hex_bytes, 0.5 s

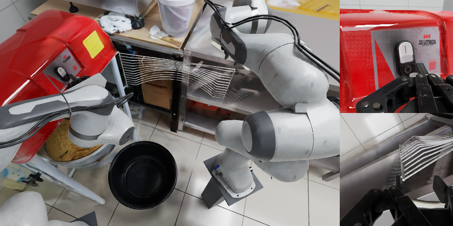R 282 603 709, 9 99 12, -66 -3 75, 50. L -365 531 524, -69 0 72, 72 0 69, 0. Camera 1598, 0 83 56, 100 0 0

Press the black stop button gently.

8008008008008008006C17DC7C1867800800800FEC
